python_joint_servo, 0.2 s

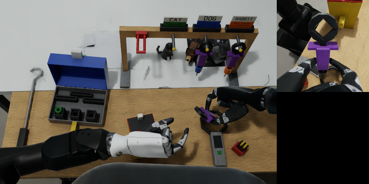R joints -67 -59 78 -3 29 9 19, 414 -150 122, -47 40 -79, 81 54 -22, 21, tips 7 107 157, 7 149 173, 0 109 113, -18 110 112, -34 114 112. L joints -48 36 -66 -18 115 8 22, 358 -55 196, 69 -68 -23, -61 -73 31, 39, tips 15 88 167, 17 149 174, 13 100 115, 31 105 113, 47 106 109. Camera 103 25 872, 45 3 -89, 7 -100 0
right.servo_j([-1.173, -1.028, 1.357, -0.047, 0.514, 0.154, 0.324])
right.gripper.move(0.021)
right.move_thumb(0.007, 0.107, 0.157)
right.move_index(0.007, 0.149, 0.173)
right.move_middle(0.000, 0.109, 0.113)
right.move_ring(-0.018, 0.110, 0.112)
right.move_little(-0.034, 0.114, 0.112)
left.servo_j([-0.832, 0.626, -1.152, -0.307, 2.011, 0.137, 0.391])
left.gripper.move(0.039)
left.move_thumb(0.015, 0.088, 0.167)
left.move_index(0.017, 0.149, 0.174)
left.move_middle(0.013, 0.100, 0.115)
left.move_ring(0.031, 0.105, 0.113)
left.move_little(0.047, 0.106, 0.109)

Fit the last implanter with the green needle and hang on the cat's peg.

right.servo_j([-1.159, -0.990, 1.312, 0.010, 0.637, 0.112, 0.419])
right.gripper.move(0.000)
right.move_thumb(0.007, 0.106, 0.157)
right.move_index(0.007, 0.150, 0.173)
left.servo_j([-0.814, 0.618, -1.128, -0.305, 2.015, 0.119, 0.403])
left.gripper.move(0.046)
